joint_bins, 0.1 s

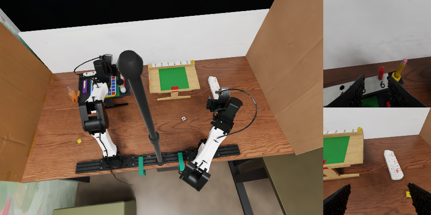R joints -40 37 37 -28 -30 -15, 246 -343 253, 91 -12 -41, -12 -99 2, 78. L joints 2 108 81 6 12 5, 572 241 244, 92 -16 -35, -18 -98 -2, 28. Camera -194 -10 1011, 48 -3 -88, -10 -99 -2

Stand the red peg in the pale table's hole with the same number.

128 128 128 128 128 128 211 128 128 128 129 128 128 79
